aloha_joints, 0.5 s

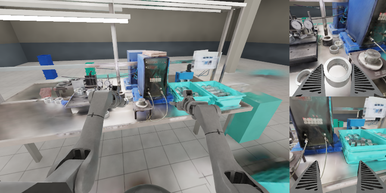R joints -68 0 0 -102 -1 -54 0, 522 -231 166, 91 0 -42, 0 -100 0, 119. L joints 58 -2 2 -95 1 65 0, 536 204 158, 83 -2 -55, -2 -100 -1, 86. Base. Camera -236 26 609, 89 0 -46, 0 -100 0
[1.006, -0.028, 0.029, -1.661, 0.015, 1.140, 0.008, 0.72, -1.181, 0.006, 0.006, -1.787, -0.013, -0.939, 0.009, 0.99, 0.000, 0.000, 0.000]

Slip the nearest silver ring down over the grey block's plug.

[0.789, -0.099, 0.113, -1.397, 0.013, 1.101, 0.009, 0.58, -1.181, 0.006, 0.006, -1.787, -0.013, -0.939, 0.009, 0.99, 0.000, 0.000, 0.000]
